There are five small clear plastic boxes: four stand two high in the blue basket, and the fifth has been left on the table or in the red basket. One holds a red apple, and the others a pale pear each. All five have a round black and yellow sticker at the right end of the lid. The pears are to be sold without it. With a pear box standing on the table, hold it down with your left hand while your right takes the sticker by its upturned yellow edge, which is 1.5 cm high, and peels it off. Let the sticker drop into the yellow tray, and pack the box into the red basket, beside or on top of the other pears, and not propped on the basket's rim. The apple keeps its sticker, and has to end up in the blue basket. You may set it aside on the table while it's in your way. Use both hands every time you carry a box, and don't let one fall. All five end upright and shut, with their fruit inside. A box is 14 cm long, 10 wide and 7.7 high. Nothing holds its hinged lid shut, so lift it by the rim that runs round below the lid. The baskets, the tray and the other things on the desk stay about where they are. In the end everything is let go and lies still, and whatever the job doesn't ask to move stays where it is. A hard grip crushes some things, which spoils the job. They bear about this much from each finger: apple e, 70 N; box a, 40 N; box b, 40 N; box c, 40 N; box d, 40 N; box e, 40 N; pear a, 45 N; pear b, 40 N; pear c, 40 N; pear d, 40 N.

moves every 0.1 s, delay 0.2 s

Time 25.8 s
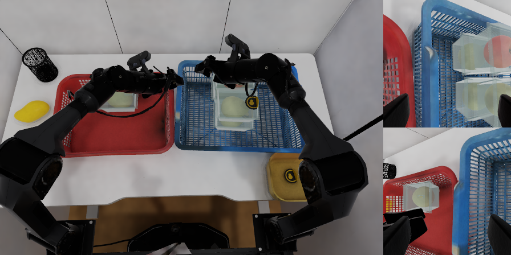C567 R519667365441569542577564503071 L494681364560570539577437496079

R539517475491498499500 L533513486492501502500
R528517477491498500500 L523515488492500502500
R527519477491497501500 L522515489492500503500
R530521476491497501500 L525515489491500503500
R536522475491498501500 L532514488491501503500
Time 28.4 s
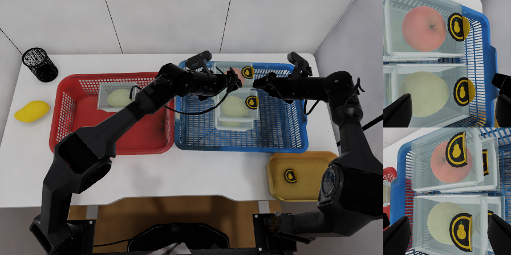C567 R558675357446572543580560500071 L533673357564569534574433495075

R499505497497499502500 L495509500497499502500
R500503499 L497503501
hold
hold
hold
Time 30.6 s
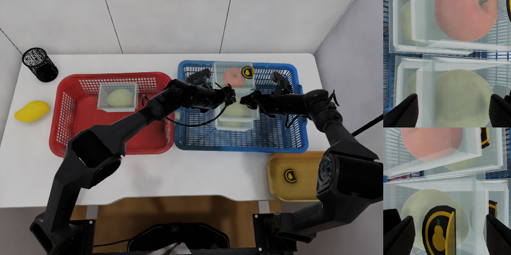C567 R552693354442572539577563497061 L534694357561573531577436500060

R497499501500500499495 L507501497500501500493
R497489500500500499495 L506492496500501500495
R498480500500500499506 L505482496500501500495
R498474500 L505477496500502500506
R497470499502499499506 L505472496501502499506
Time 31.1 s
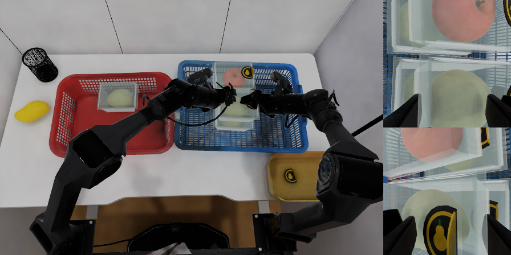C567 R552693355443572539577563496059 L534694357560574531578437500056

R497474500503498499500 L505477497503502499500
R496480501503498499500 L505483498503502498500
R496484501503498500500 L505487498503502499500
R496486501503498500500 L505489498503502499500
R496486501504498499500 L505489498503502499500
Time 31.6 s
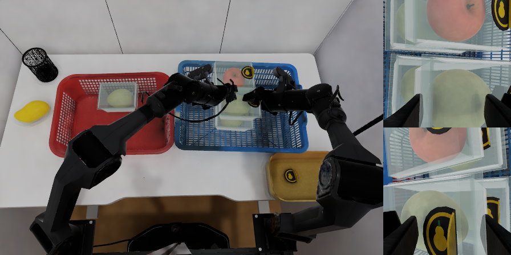C567 R553689354444574538578563494057 L534689357560575530578437502054

R496486501504498499500 L505489498503502499500
R496488501503498500500 L505490498503502499500
R496491500502498500500 L504494497
R496495499 L504498496
R496498498 L504499496
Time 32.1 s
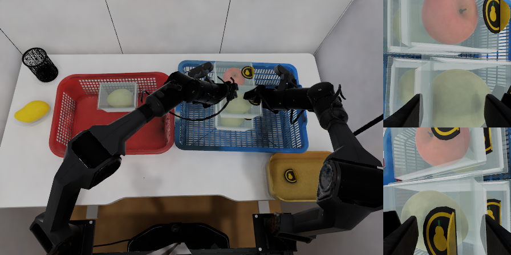C567 R553686355444573539578562495057 L535687357560574531577437501054

R496499499 L504500496
R496499499 L503501496
R496499499 L503501496
R496499499 L503501496
R497499499 L503501497
R497499499 L503501497
R497500499 L503501497
R497500499 L503501497
R497500499 L503501497
R497500499 L503501497
R497500499 L503501497
R497500499 L502501497
R497500499 L502501497
R498500499 L502501497
R493497492 L498498490
R488495485 L493496483
R481492475500498500500 L486494473500500500500
R477492469 L482493466
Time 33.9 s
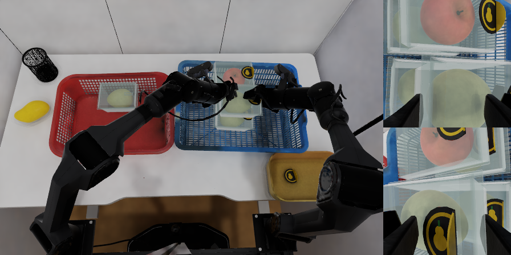C567 R552685354444573539578562496057 L534685356560573532577436500054

R477493470500498500500 L483494467499499500500
R476494469 L482495466
R475495468500498500500 L481496465499498500500
R473495467 L479497463
R472497467500498500500 L478499463
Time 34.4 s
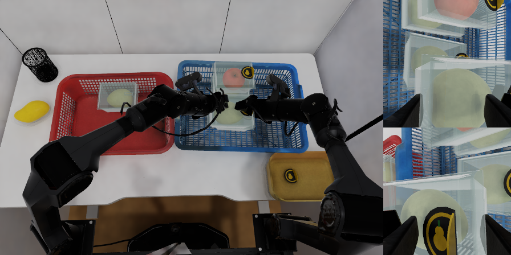C567 R544680342443573538578562498057 L525681344560573533577437500054

R471498468500498501500 L478500464499498500500
R471499468 L478500464
R480499480 L487500476
R480500481501499500500 L487501477500499499500
R477500479 L484502475
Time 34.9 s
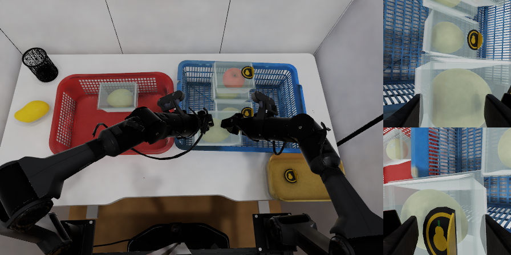C567 R532678327442573536578563500057 L514679329558574534578437503054

R472500474501499500500 L480502469501498499500
R479500483 L488502479
R478502485502499501500 L487504481
R474504484 L483507480502500499500
R470506481 L480508478
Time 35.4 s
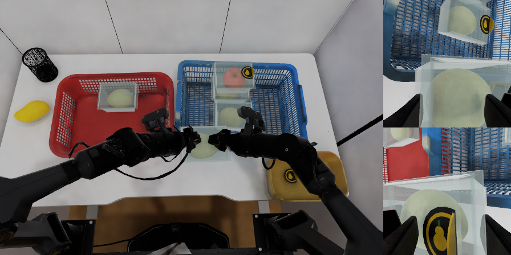C567 R524678316441574533578562501057 L505679317557575534578437507054

R468509483503499501500 L478511480503499499500
R467511487504499501500 L477513484503499499500
R468512491505499501500 L478514488504499499500
R468517496506500501500 L478519493504499499500
R467522500507500502500 L477524496503499499500
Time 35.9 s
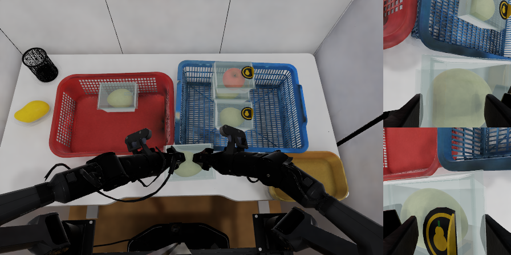C567 R512684303440575528579562501057 L493685304557575534578438509054

R469522503507501502500 L480524499503499499500
R471525507507500503500 L481527503503499499500
R473528510507500504500 L482530505503498499500
R475527511507499504500 L484529507503498499500
R480531512507500504500 L488532508503498499500
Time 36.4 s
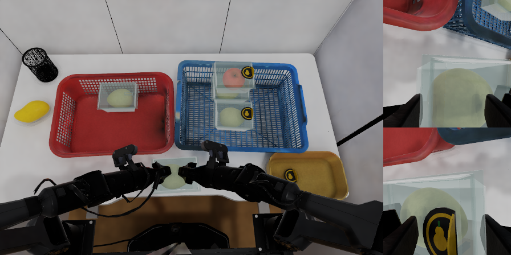C567 R503695298442577528580560502057 L485696299556575534578438509055

R484534513507500505500 L491535509503498499500
R488526514507500505500 L494527509503498499500
R491523514506500505500 L496524510503498499500
R495523515506500505500 L497523510502497499500
R497517515505500505500 L497518510502498499500
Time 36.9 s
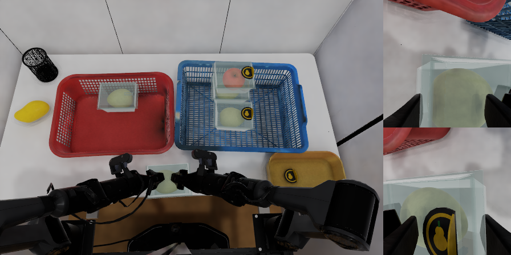C567 R499709297442577528580560503057 L480710298556575535578438508055

R499509515505499505500 L496511509502497499500
R500503513505499504500 L495504509502497499500
R501501512504499504500 L493503508
R503501511504500503514 L492502507500497500514
R504501511503500503500 L490502507499497500505
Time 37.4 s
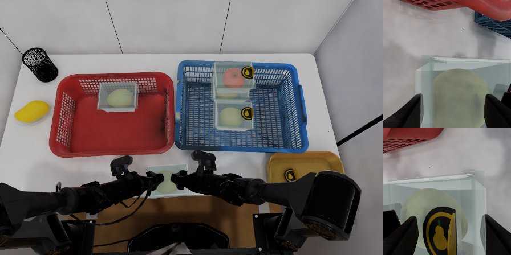C567 R498714298441575529579561505057 L480715299557573537577436507054

R508500510502502503508 L488501507498496500510
R512501509501503503500 L486500507497493500508
R517498508500504503507 L486497507497492499507
R522497506500505503507 L485497506496492500500
R519487505500506502500 L486499504496492500500
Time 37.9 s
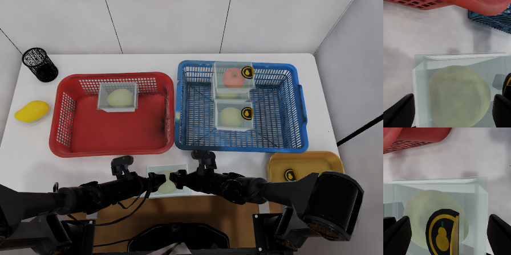C567 R499712299439574529578561510071 L480713298559572536577436500070

R516482505500506501500 L487502502495492501500
R512481505500506500500 L488504502495492501500
R508489506500506501500 L489504503495491501500
R505491505499504498495 L489504503496491500500
R503492505498503495495 L489504502496491500500
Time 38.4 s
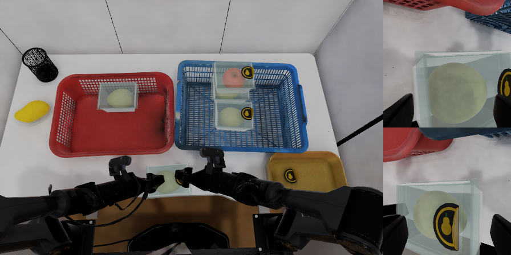C567 R503704299439572532578562509076 L479712297560572536577436499071

R503491506497502494495 L489504502496491500500
R503495506498503495500 L491504504496491500500
R504498505498503492492 L491504504496491500500
R504499504498502488495 L491504504496492500500
R504500506498502489492 L490504505496492500500
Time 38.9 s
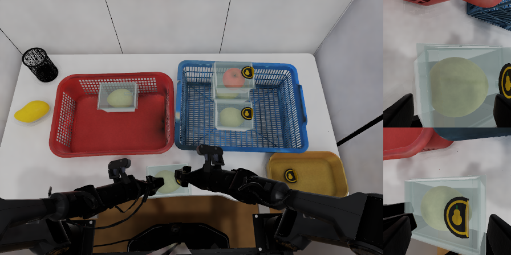C567 R503699298444578529583556509069 L479712295559572536578437499071

R505504505498502486492 L490503505496491499500
R505508504497501483492 L491503506496491499500
R505511504496502484492 L491503506496491499500
R506512506497502486492 L491503507496492499500
R506512508498503492492 L491503507496492499500
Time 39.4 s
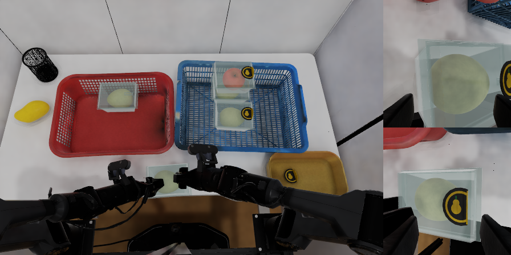C567 R503696296461589525592538510053 L478712294559572536578437500071

R504511509500503496494 L493502506497493499500
R503511510500503498500 L496501504498496500500
R502511510500504499500 L498500503
R502511511500504499500 L498500502
R502511511500504499500
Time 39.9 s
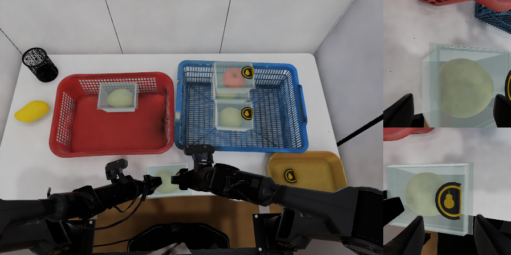C567 R504697295467591523594532510045 L477713296557573537577436506071

R501508509501503500500
R501505507
R501503504
R502502502
R502502501
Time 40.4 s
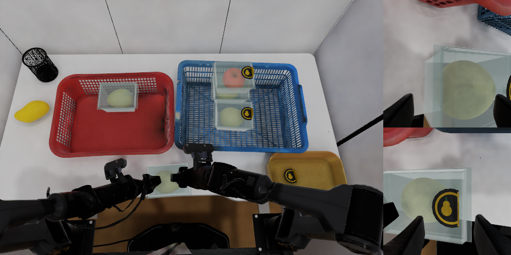C567 R504699297468592524595531508045 L476713296557574537577437508071

R501501500
hold
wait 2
R500504500500500500494 L504500502500500499500
R499508501500499500494 L506501502500499497500
R499516503500499500483 L509505504500499496492
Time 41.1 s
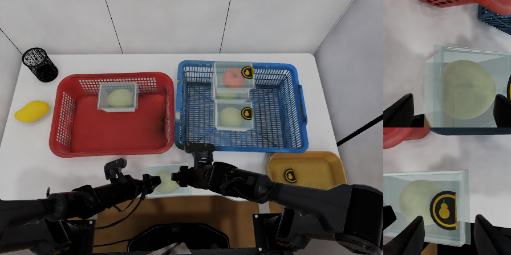C567 R504699297468592525595531508044 L476713296557574537577437508071

R498522504500498500485 L512508505500500495492
R497522503500498500489 L509511503500500496494
R497518502500499500495 L506512501500500497500
R497510501 L503508500
R498505501 L500506499
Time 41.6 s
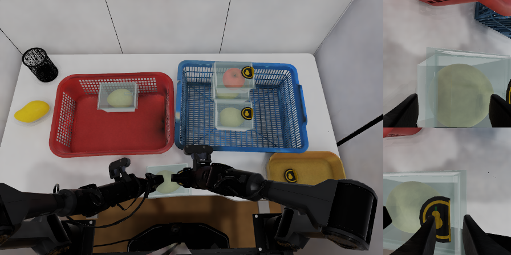C567 R504707298468592523595530509023 L479715297560571537574433508062

R499502501500500501488 L497505498
R500501500500500501488 L497505498
R500501500500500500484 L496505498
R500500500500500500489 L496505498
L497505498
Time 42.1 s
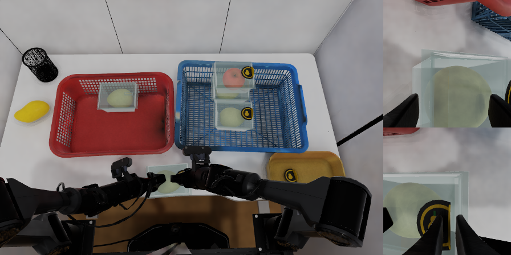C567 R503709298468592524595531509006 L481716298561570538573432508062

L497504498
R501496500 L497504498
R501493500 L497504498
R503486500 L497504498
R504482500 L497504498
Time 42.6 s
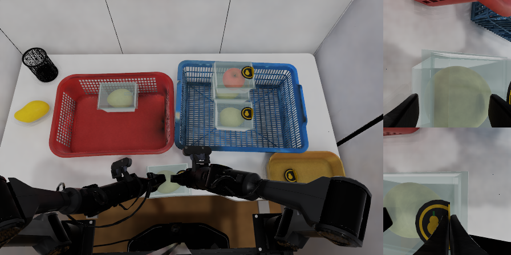C567 R503709298468592524595531510001 L481716298562569538572431507062

R503479500 L497504498
R502484500 L497503498
R501485501 L497503498
R501486501 L497503498
R501485500 L498502499
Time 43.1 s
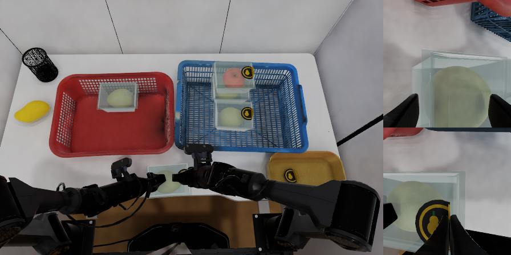C567 R505705298468592524595530510001 L481716298562569538572431507062

R501485500 L499502499
R501485500
R501487500
R500490500
R500492500
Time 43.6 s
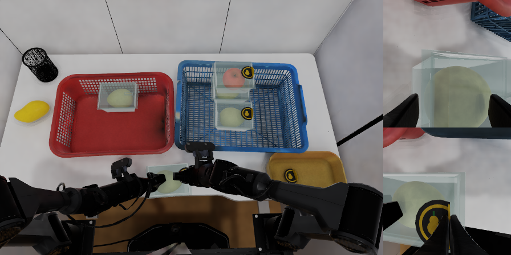C567 R505701299469592524595530510001 L481716298562569538572431507062

R500493500
R499493500
R499493500
R499495500
R500497500
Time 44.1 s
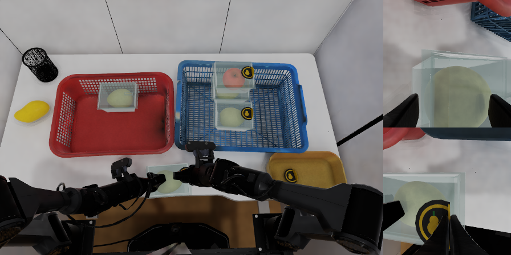C567 R505700299468592524595530510001 L481716298562569538572431507062

hold
hold
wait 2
R509500499500500499506
R518500499
R532503498498500498500
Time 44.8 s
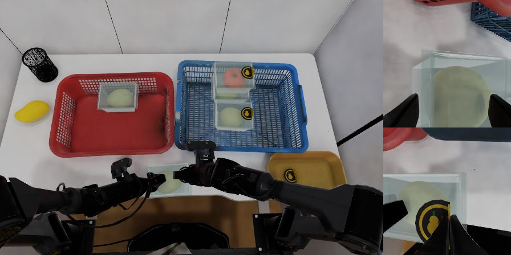C567 R505699299468592524595531510001 L481716298562569538572431507062

R542506497497500496500
R543507496496500496500
R544506495496500496500
R544506495497500496500
R546506495496499495500
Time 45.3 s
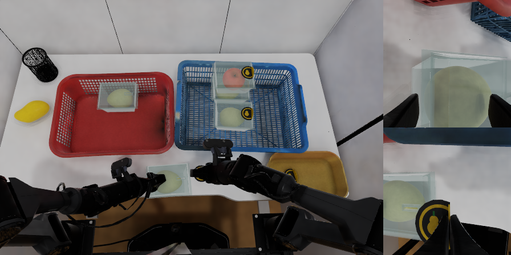C567 R518698299469593522595530508001 L481716298562569538572431507062

R533506495497499496500
R533505495497499497500
R537505495497499497500
R544506494496499496500
R533506493496499497500
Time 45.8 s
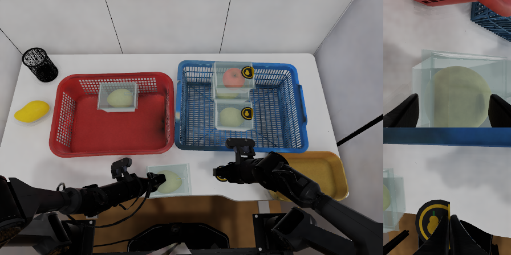C567 R536698300473594520596526506001 L481716298562569538572431507062

R533506493496499497500
R536507494496499497500
R542507494496499497500
R531507494496498497500
R531508493496498498500
